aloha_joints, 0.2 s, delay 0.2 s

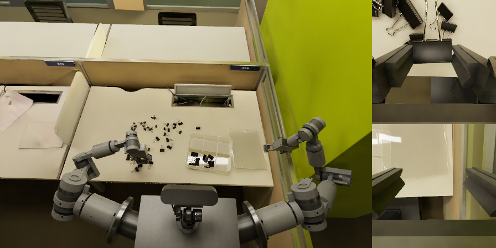R joints 128 -43 -79 -114 65 134 43, 402 -478 272, 24 3 -97, -4 -100 -4, 74. L joints 46 69 -40 -105 -51 105 -80, 381 290 102, 1 -1 -100, 5 -100 1, 48. Camera -178 8 1437, 54 1 -84, 4 -100 1
[0.807, 1.199, -0.705, -1.837, -0.898, 1.838, -1.399, 0.65, 2.241, -0.749, -1.371, -1.995, 1.142, 2.346, 0.746, 1.00]

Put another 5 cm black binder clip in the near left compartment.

[0.610, 1.345, -0.568, -1.661, -0.948, 1.766, -0.830, 0.51, 2.241, -0.749, -1.371, -1.995, 1.142, 2.346, 0.746, 1.00]
